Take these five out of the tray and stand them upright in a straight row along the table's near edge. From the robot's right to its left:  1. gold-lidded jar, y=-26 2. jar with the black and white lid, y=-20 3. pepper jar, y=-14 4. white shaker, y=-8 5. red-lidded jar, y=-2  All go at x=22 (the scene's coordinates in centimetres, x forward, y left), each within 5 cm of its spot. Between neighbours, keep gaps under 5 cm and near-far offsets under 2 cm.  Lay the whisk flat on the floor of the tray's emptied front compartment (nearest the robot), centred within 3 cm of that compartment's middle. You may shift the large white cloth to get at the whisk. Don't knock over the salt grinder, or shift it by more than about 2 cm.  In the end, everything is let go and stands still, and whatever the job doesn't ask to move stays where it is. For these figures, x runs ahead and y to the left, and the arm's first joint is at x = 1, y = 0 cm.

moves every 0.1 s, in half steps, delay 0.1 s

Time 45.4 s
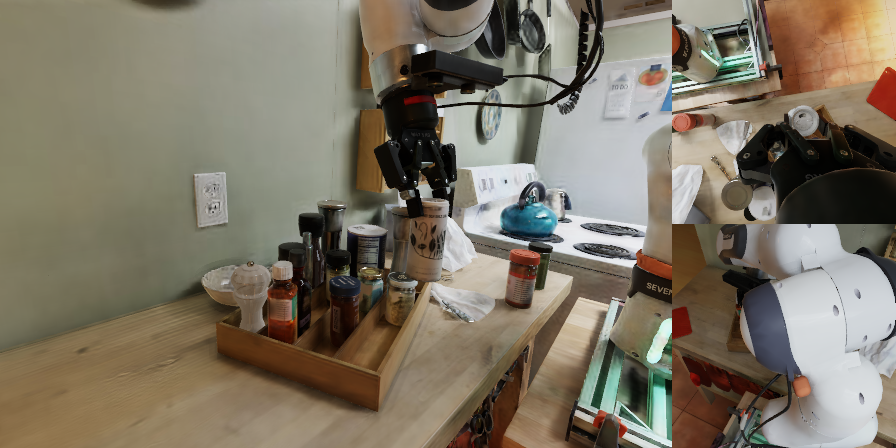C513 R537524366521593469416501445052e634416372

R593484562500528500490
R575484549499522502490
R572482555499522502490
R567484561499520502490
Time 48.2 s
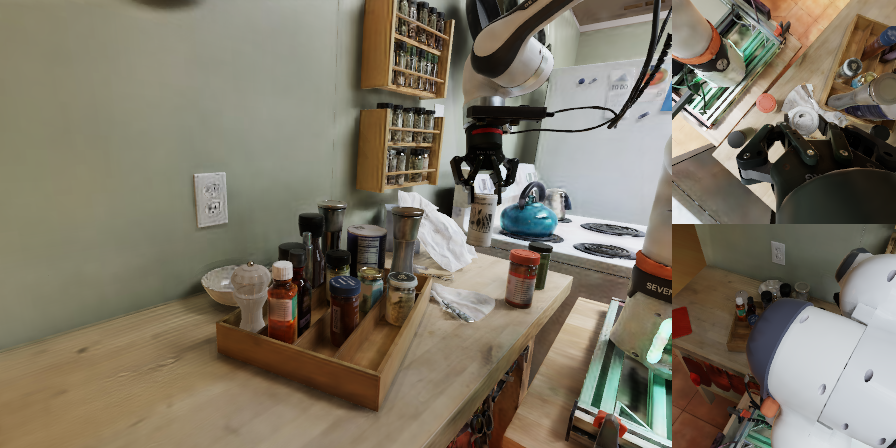C513 R584531429497593462401501510052e652417368

R572540559504518502490
R561530546502512501490
R567536531502510501490
R573542518502510501490
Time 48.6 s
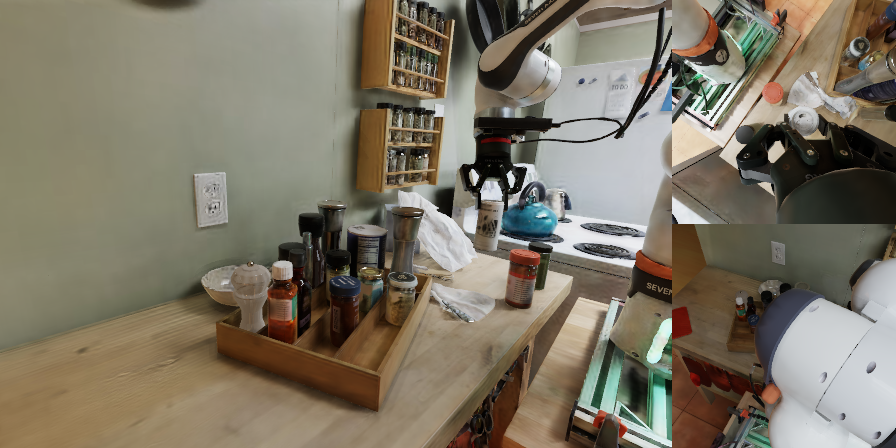C513 R593536435493592463402501520052e651417369

R584552512504510500490
R588556492504508502490
R585558473
R579554458
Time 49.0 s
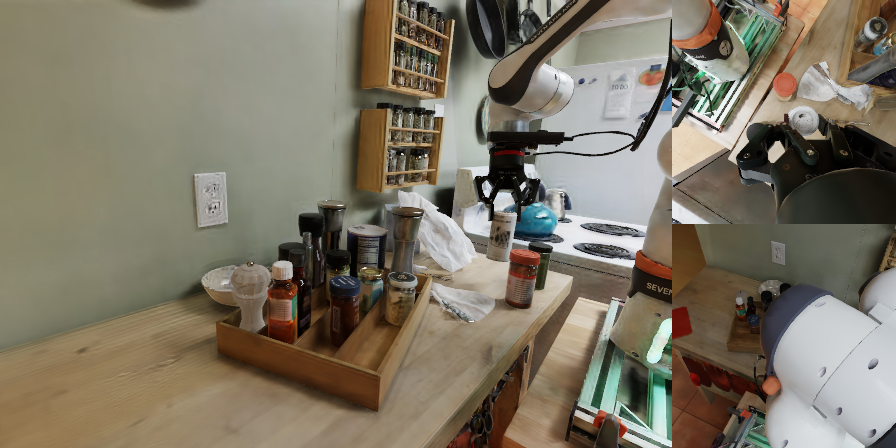C513 R604545435492592462403502526052e651417369

R557536464506496502490
R543534466507496503490
R533532473507496505490
R530534476507496505490
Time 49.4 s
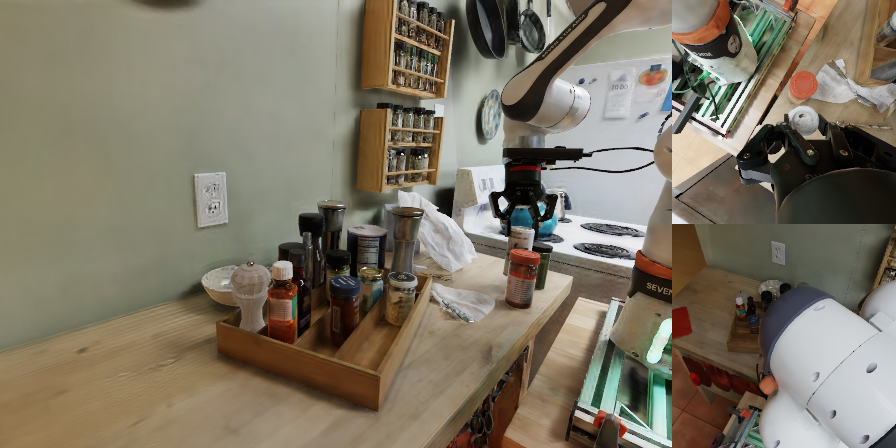C513 R609551430492592462403502526052e652417368

R529532478505496504490
R527526483505498504490
R520522489506498502490
R518520494506496502490
